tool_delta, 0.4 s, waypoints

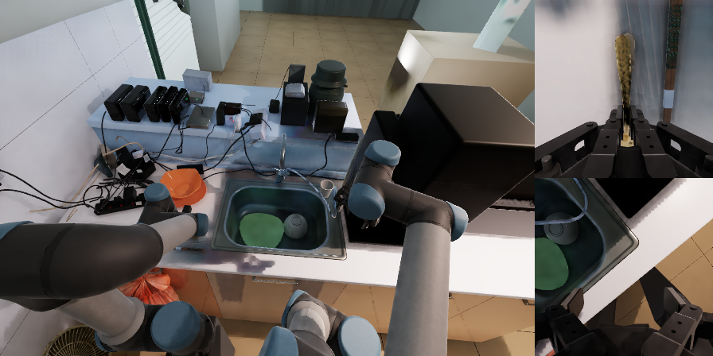R 293 667 430, 2 100 0, 70 -1 -71, 85. L -364 936 510, 0 100 0, -7 0 -100, 7. Camera 973, 2 74 67, 100 -2 0

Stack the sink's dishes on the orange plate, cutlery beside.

L501501505500500500525
